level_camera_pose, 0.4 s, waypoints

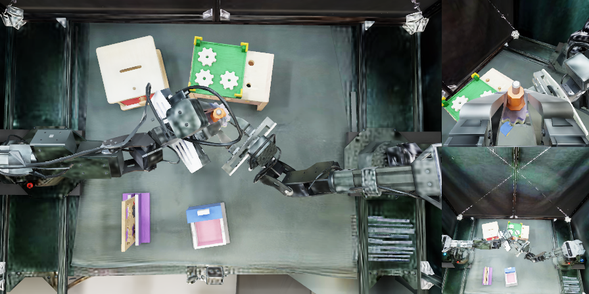R 5 665 99, -75 0 67, -67 0 -75, 17. L 6 576 95, 76 51 41, 49 -1 -87, 20. Camera 884, 2 100 6, 100 -2 0
R501666275425500567433500425017 L502644274576551541549499413020

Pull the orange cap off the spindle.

R501666275425501566434500425000 L501635274576550541548499413000
